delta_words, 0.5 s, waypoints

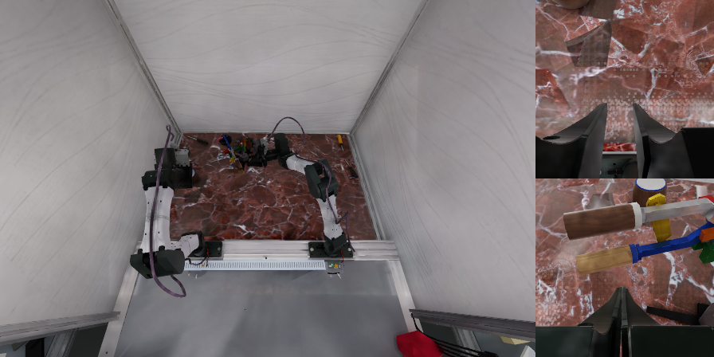R -84 824 579, -98 9 -20, -20 -1 98, 0. L -331 735 413, -1 82 57, 100 0 1, 21. Camera 964, 1 86 51, 100 -1 0

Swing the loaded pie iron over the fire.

R left 25 up 1 near 3 cw 1 L right 0 close 1
